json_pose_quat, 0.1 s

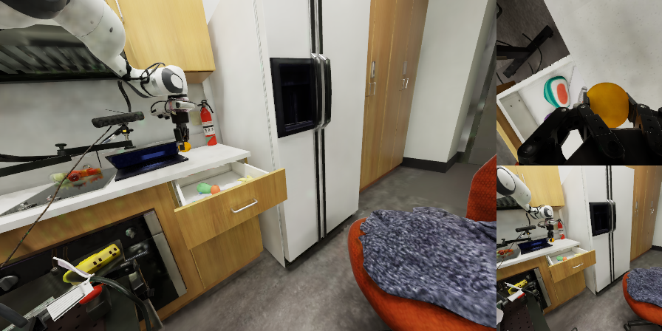R 537 396 246, -15 0 -99, 65 75 -10, 45. Camera 252 -374 355, 62 72 -31, 71 -69 -16
{"arm": {"position": [0.537, 0.396, 0.246], "rotation": [0.069, -0.350, -0.934, 0.027], "gripper": 0.045}}

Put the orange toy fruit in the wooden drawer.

{"arm": {"position": [0.562, 0.369, 0.230], "rotation": [0.062, -0.308, -0.949, 0.018], "gripper": 0.006}}
